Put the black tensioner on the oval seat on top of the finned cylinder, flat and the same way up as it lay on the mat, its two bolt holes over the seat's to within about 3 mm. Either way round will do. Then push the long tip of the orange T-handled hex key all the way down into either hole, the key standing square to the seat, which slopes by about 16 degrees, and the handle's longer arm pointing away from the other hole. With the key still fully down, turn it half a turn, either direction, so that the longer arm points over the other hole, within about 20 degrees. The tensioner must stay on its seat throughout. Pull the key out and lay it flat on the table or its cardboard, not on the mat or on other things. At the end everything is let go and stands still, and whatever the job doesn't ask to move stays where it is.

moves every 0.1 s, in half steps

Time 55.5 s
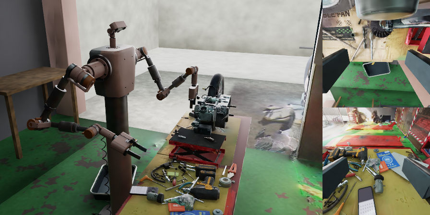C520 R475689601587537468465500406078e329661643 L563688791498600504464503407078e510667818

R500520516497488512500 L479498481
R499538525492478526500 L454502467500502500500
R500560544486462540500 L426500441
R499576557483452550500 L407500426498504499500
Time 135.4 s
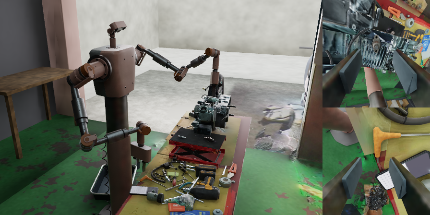C520 R469738640499600500578501437038e402671594 L592651738492596473492473404042e544620804

hold
hold
hold
hold
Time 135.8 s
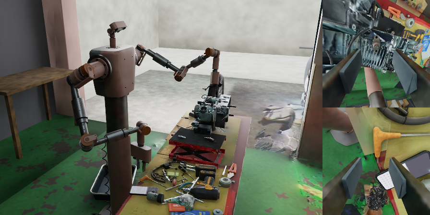C520 R469738640499600500578501437038e402671594 L592651738492596473492473404042e544620804

hold
hold
hold
hold
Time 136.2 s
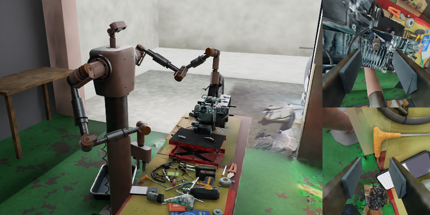C520 R469738640499600500578501437038e402671594 L592651738492596473492473404042e544620804

done
